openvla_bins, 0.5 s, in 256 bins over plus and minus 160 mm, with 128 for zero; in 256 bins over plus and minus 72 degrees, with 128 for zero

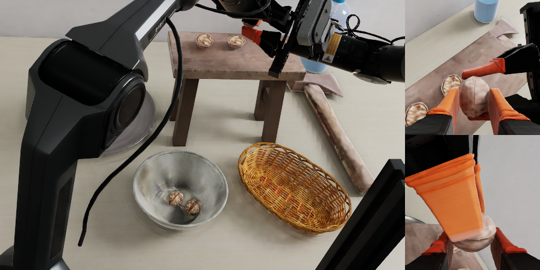R 91 -201 810, -91 -36 18, 40 -87 27, 36. L 82 -210 783, 31 9 95, 83 45 -31, 28. Camera 704, 14 -69 -71

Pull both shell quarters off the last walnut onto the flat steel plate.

128 128 127 127 128 128 74 126 107 91 134 130 126 53
